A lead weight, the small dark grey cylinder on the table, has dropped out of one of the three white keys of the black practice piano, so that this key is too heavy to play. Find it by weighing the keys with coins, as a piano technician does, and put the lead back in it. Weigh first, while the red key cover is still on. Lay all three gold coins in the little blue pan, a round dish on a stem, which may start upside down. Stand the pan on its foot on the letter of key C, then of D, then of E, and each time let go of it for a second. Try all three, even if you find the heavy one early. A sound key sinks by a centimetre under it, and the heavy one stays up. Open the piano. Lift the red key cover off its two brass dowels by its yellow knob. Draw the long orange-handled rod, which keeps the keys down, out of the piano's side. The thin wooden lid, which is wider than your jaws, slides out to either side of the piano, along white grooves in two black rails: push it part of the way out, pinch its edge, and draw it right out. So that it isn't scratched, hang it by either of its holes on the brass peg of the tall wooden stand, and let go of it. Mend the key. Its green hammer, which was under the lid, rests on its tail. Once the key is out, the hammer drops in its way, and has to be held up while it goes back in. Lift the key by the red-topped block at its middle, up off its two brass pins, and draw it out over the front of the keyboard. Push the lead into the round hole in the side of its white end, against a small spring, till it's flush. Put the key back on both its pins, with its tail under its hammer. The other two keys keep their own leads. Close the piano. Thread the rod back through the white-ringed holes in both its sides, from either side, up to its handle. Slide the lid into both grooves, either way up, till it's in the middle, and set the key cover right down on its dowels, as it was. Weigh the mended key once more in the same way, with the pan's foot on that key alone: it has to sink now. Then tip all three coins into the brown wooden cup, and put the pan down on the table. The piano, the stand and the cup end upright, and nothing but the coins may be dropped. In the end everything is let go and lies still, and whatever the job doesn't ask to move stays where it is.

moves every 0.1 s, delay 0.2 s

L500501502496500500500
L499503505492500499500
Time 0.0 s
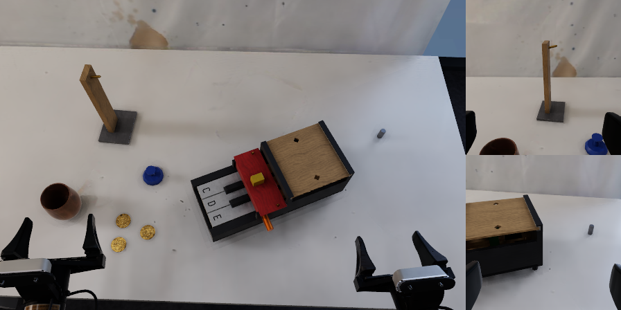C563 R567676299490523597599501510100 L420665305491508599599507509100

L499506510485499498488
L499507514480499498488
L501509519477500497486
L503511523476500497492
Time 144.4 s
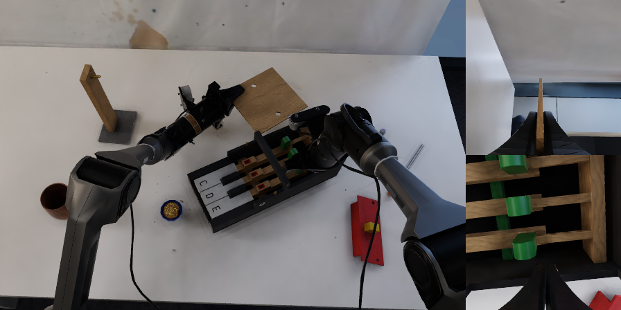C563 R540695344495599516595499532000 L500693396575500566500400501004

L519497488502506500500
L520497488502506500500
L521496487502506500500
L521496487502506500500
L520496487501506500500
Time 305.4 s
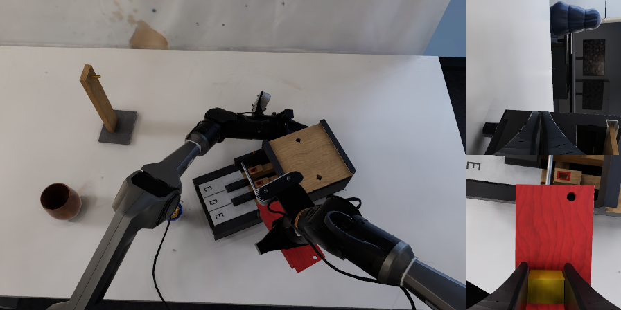C563 R522685306485595527588500548026 L542706374597523506523403492000

L494493509502497500500
L494493509503497501500
L494493509503497501500
L494492509502497500500
R491498512 L491486515502497500500
R481495523501501500490 L488480521503497500500
R480496524 L488478523503497500500
R482500528499502499490 L486469519503498502514
R483503531498503498490 L486462513502499504506
R483505536498504498490 L486456509502499505500
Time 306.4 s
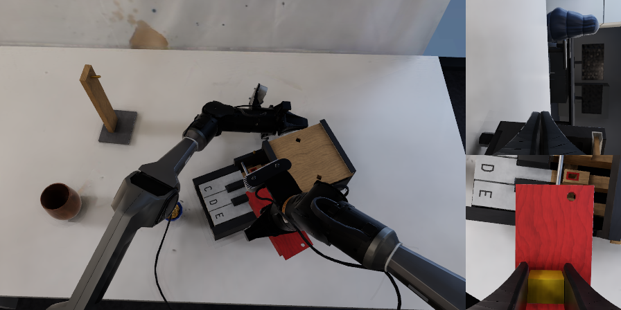C563 R515682313483594529588501548026 L540703378597523508523403492002

R483507537498503498490 L479462506503499510504
R485508538498503498490 L472470503504498514508
R489508532498503498490 L471480502504498514500
R493511527497503498490 L464490498504496517509
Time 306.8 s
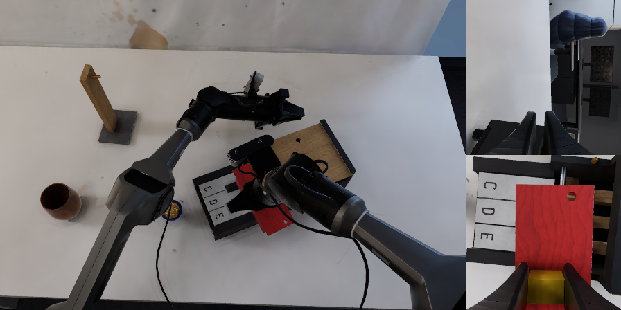C563 R508682325484594530589501545026 L536696381595531508532405493009

R495514524497502498490 L458495495504494520509
R498513516497502498490 L467493498505495515505
R501515509498501498490 L465491500507494515509
R503516504 L461492497507493517508
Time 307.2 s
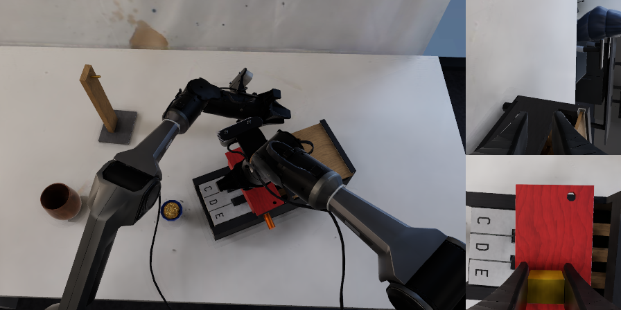C563 R504685335486594530590500543026 L526696377587548508549413494020

R503515503 L465492498506494515500
R504515503 L463491497507493515509
R505515502498502499490 L459492495507493516509
R505514501 L462492495506493514500
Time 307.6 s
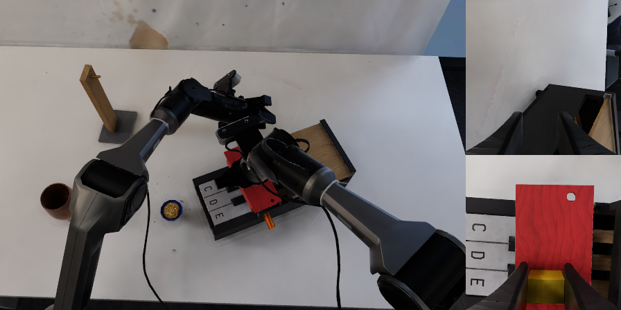C563 R504687336486594530590500543026 L516697374577562513563423493030

R505513501 L460493494507493515509
R505512501 L458493492507492516508
R505511501 L460493492508493515500
R505510501 L460493491508493515509
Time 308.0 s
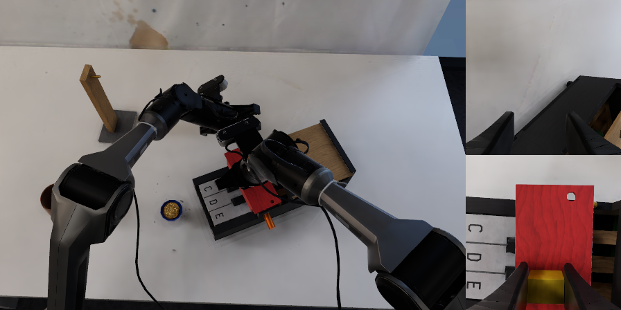C563 R504689337487595530590500543026 L505698369565574518576435494042

R505509501 L459493488508493515509
R505509501 L460493488508493514500
R505508501 L461493485509493514509
R504507500 L463494482509494515509
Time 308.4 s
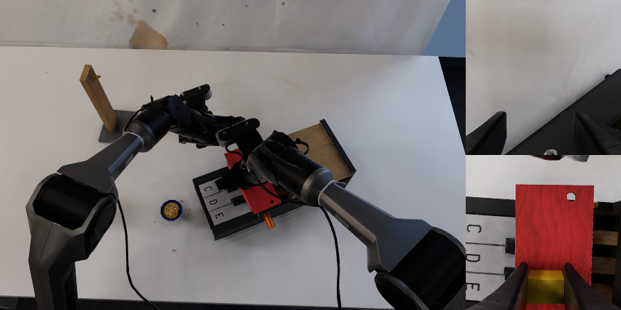C563 R504690337487595530591500542026 L493699364550583525586450496052

R503505500 L465494480509494515500
R503505500 L469493477510495514508
R503505500 L471494474510496513508
R503505500 L473494472510496513500
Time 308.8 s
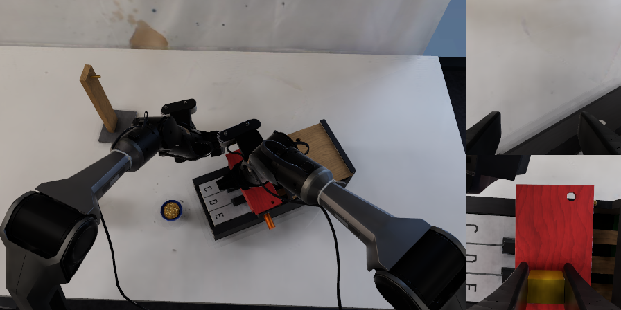C563 R505691337487595529591499542026 L481701355533589531594465499063

R503504500 L482492483508497508500
R503504500 L484493482508498507500
R502504500 L484495478509499507500
R502504500 L483497474509499508500
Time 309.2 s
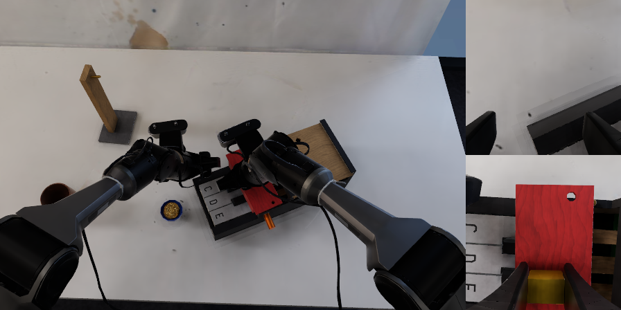C563 R505691337487595529591499542026 L472702345519591536598479501068

R502503500 L483500474509499508500
R502503500 L486502477508499507500
R502503500 L489503481507500506500
R502503500 L493501487506500504500
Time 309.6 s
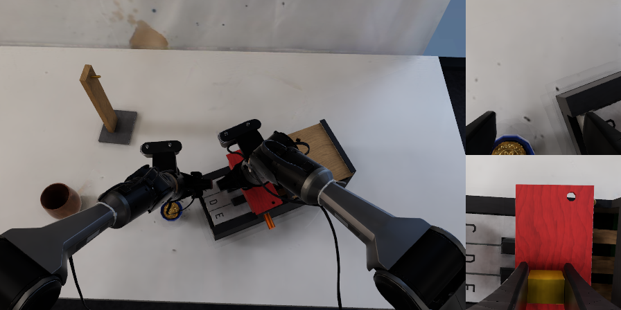C563 R505691337487595529591499542026 L466704335508591541600491502068

R501503500 L495500490506501502500
R501503500 L497499493505501501500
R501502500 L498500494504501500500
L500499496504501500500
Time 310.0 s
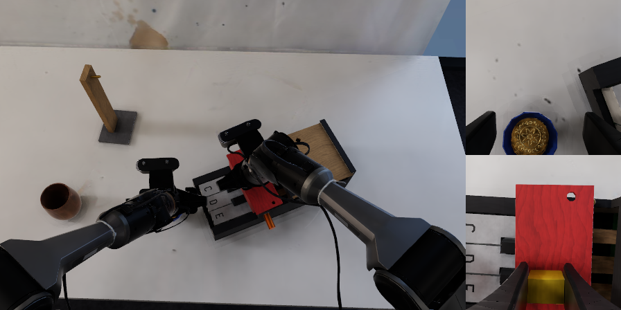C563 R505691337487595529591499542026 L462707330500590544600498503068

L500498496504501500500
L500498496504502500500
L500499496503502500500
L499499496503501500500
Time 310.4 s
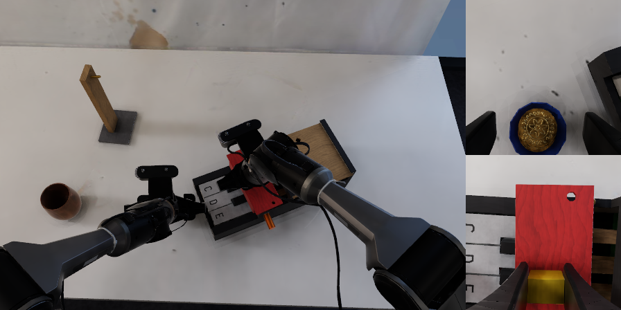C563 R505691337488595529591499542026 L461709327498589545600501503068

L501497499503501499500
L501496500503501498500
L502495501502501498500
L502495501502502498500
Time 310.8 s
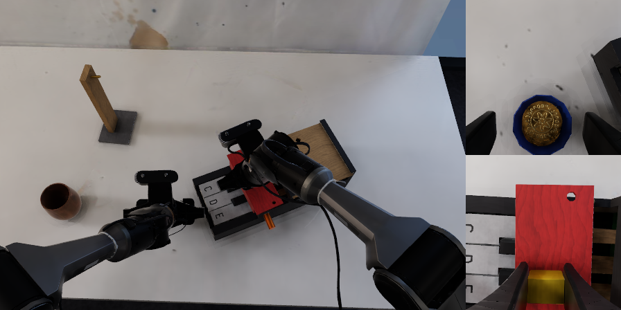C563 R505692337488595529591499541026 L460710326497589546600502503068

L503494502502502498500
L503494502502502498500
L503494502502502498500
L503494502502501498500
L503494502502501498500
L503494502502501498500
L503494502502502498500
L503494502502502498500
L503495501
L502496501
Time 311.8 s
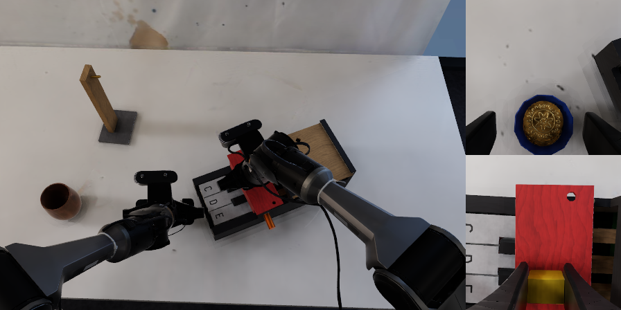C563 R505692337488595529591499541026 L460710326496588546600502503069

L502496501
L504501503503501497500
L505506504504501496500
L505509503503501496500
L503512501
L502512499
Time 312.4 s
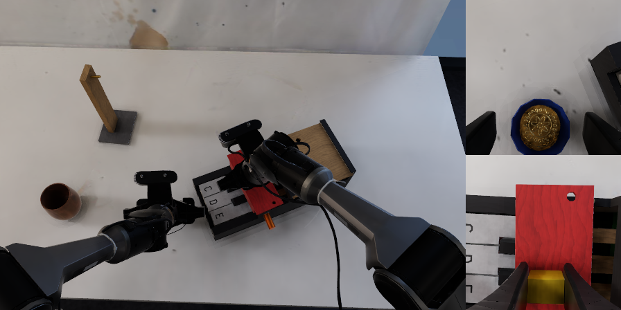C563 R505692337488595529591499541026 L461711327499587549600500503069

L501510499
L500508499
L500507499
L500505499
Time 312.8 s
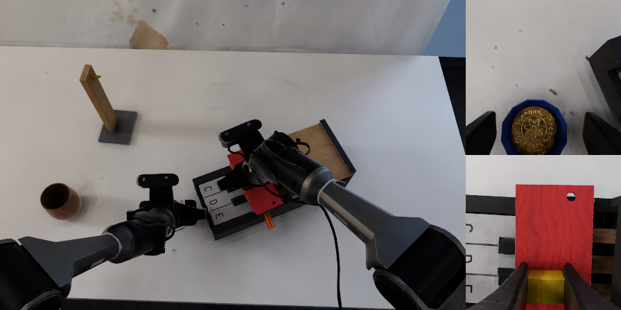C563 R505692337488595529591499541026 L462714327501587550600498502069

L500504499
L500503499
L500502499
L500502498
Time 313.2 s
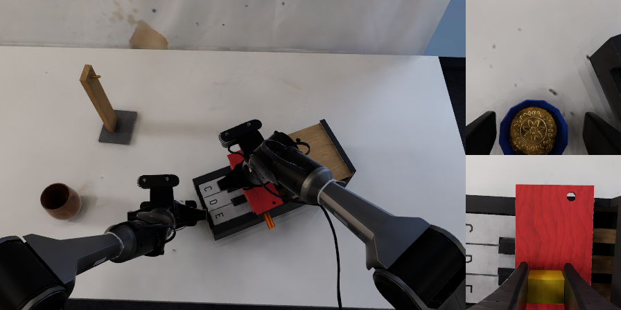C563 R505692337488595529591499541026 L462715327501587550600498502069

L500502498
L500502498499501500495
L500502498499501500495
L500502498499501500492
L500502499499501500492
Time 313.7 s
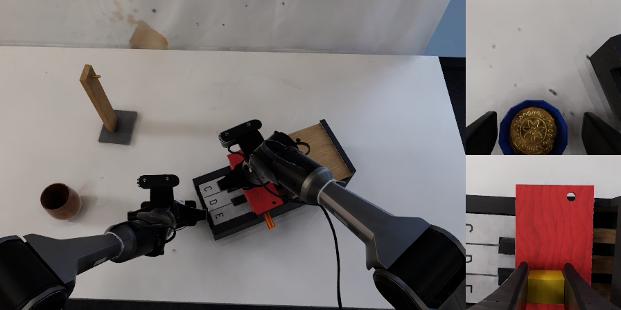C563 R505692337488595529591499541026 L462715327501587550600498502065

L500502499499501500492
L500502499499500500492
L500502499499500499492
L500501499499500499492
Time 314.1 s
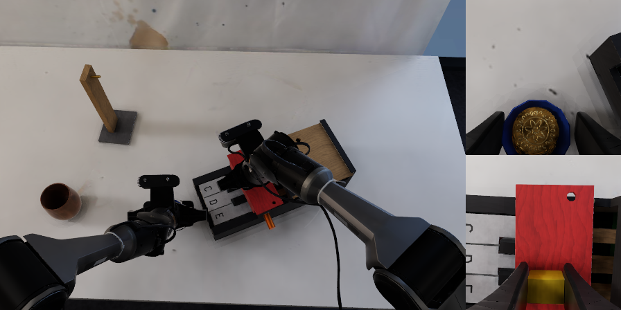C563 R505692337488595529591499541026 L462715327501587550600499501054

L500501499500500499492
L500501499500500499495
L500501499499500499495
L500488498499501500506
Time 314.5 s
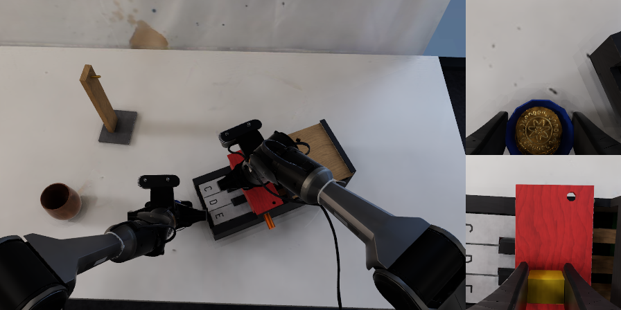C563 R505692337488595529591499541026 L462715327501587550600498501050

L501474497499502500500
L506468492499508501500
L512466488500514501500
L517469483500520501500
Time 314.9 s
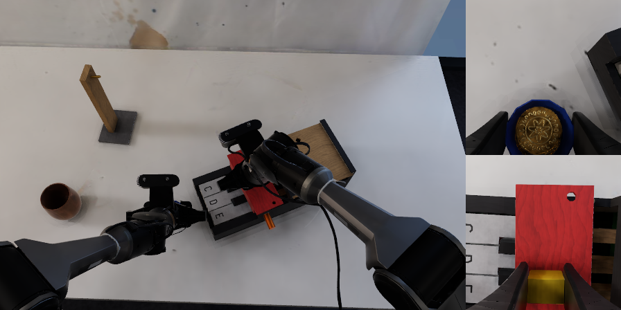C563 R505692337488595529591499541026 L462712326501588548600499500050

L519470482501522500500
L520470482501523500500
L521470481501523499500
L518473483502521499500
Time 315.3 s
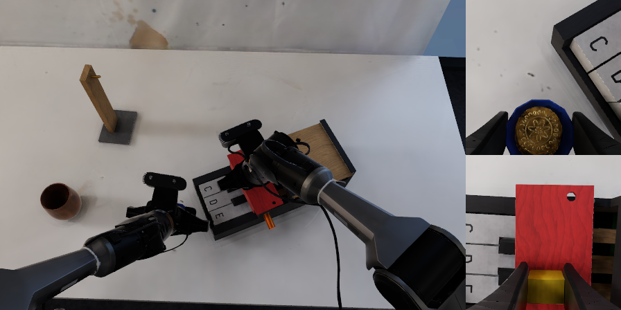C563 R505692337488595529591499541026 L466703320510588546598500479050

L516476486502518498500
L511483493502511498500
L506489498502505498500
L504492501
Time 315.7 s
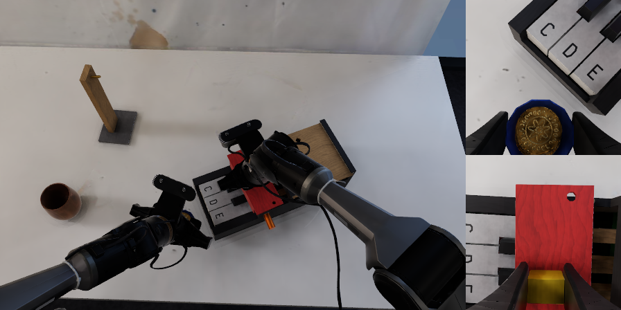C563 R505692337488595529591499541026 L471697314519588543590501457050

L503493502
L502493502
L502493502
L502493502
L502493502
L502493502
L502493502
L502494502
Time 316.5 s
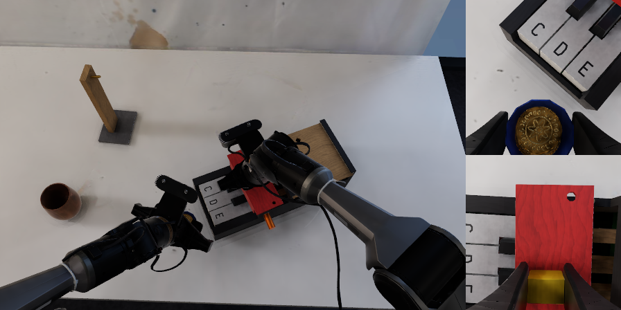C563 R505692337488595529591499541026 L472696313521588542589501455050

L501496502
L501498501
hold
hold
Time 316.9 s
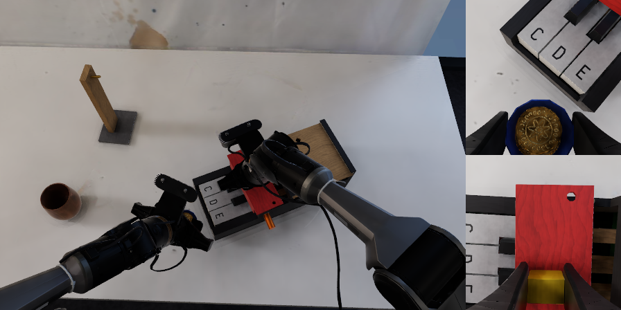C563 R505692337488595529591499541026 L472694313522588543589500455050

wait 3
R500500499
R500499498500500501490
R501499499
R500498499
R499497501
R498496501
R499496501
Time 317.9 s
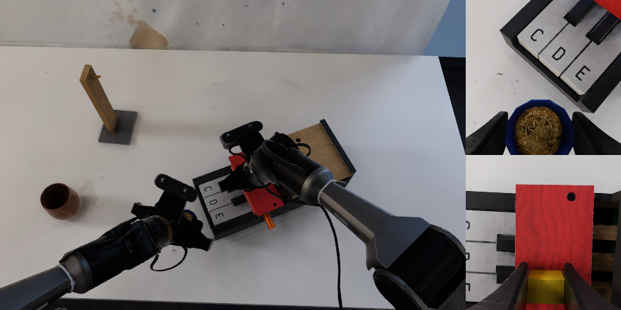C563 R506693336488595528591499541026 L472694313522588543589500455050

R499496501
R499496501
R499496501
R499496501
R499496501
R499496501
R499496500
R499497500
R499497500
R499497500
R499497500
R499497500
R499498500
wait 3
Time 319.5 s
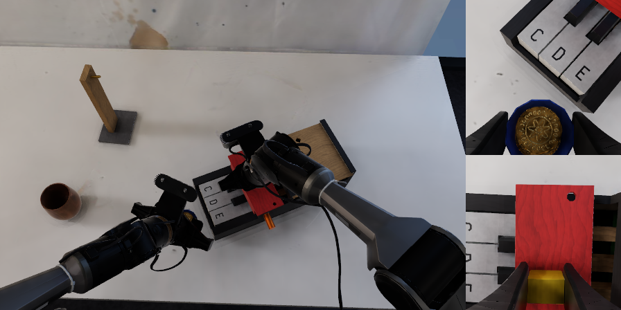C563 R506692337487595528591500541026 L472694313522588543589500455050

R503499502500501500490
R506499505
R508499507500503500490
R509500507500503500490
R508500507
R509500507500502499490
R507500505
